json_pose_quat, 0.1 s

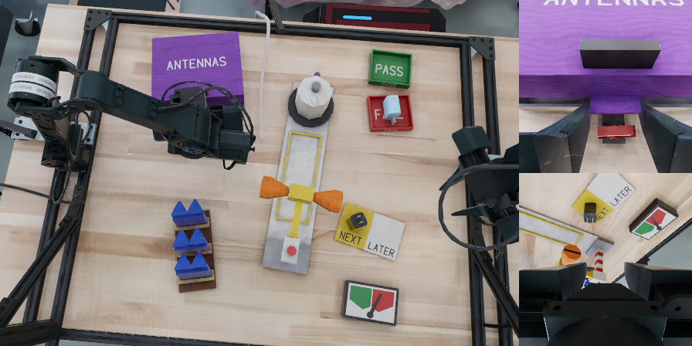R -81 -287 241, -24 52 -82, -91 -42 0, 41. L 119 186 47, 66 11 -74, 17 -99 0, 40. Camera -258 27 964, 26 2 -97, 8 -100 0
{"right": {"position": [-0.081, -0.287, 0.241], "rotation": [0.161, -0.804, 0.514, 0.254], "gripper": 0.041}, "left": {"position": [0.119, 0.186, 0.047], "rotation": [0.029, -0.930, -0.078, -0.357], "gripper": 0.040}}

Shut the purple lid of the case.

{"right": {"position": [-0.081, -0.288, 0.240], "rotation": [0.160, -0.804, 0.514, 0.254], "gripper": 0.042}, "left": {"position": [0.119, 0.186, 0.041], "rotation": [0.030, -0.930, -0.080, -0.358], "gripper": 0.034}}
